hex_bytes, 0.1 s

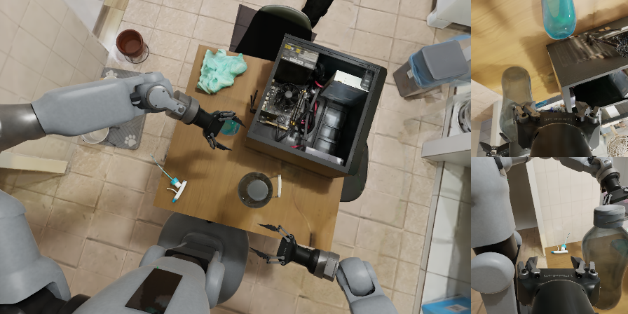R 63 794 -144, -89 33 31, 37 14 92, 72. L 7 786 169, 72 64 -26, 51 -25 82, 86. Camera 1015, 0 99 13, 100 0 0

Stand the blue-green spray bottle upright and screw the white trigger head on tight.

76280493A81A81687B5729548397EB82989677826B
